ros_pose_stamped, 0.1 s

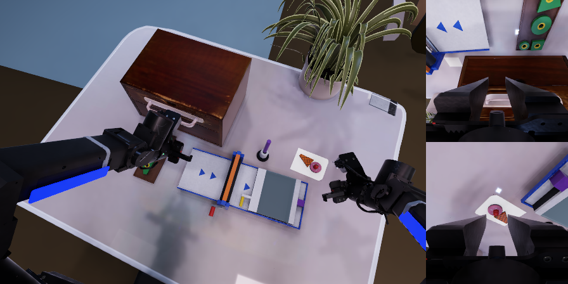R 484 -318 101, 35 21 -91, -51 86 0, 32. L 426 184 168, 49 -4 -87, 9 100 0, 27. Camera 225 -25 803, 36 14 -92, 32 -95 -2
right_pose: {position: {x: 0.4839, y: -0.3178, z: 0.1012}, orientation: {x: -0.260, y: 0.943, z: 0.054, w: 0.200}}
right_gripper: {position: 0.0317}
left_pose: {position: {x: 0.4261, y: 0.1841, z: 0.1678}, orientation: {x: 0.043, y: 0.966, z: -0.012, w: 0.255}}
left_gripper: {position: 0.0273}

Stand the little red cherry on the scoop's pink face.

right_pose: {position: {x: 0.4810, y: -0.3170, z: 0.1071}, orientation: {x: -0.263, y: 0.941, z: 0.059, w: 0.205}}
right_gripper: {position: 0.0322}
left_pose: {position: {x: 0.4261, y: 0.1839, z: 0.1676}, orientation: {x: 0.043, y: 0.966, z: -0.011, w: 0.255}}
left_gripper: {position: 0.0279}
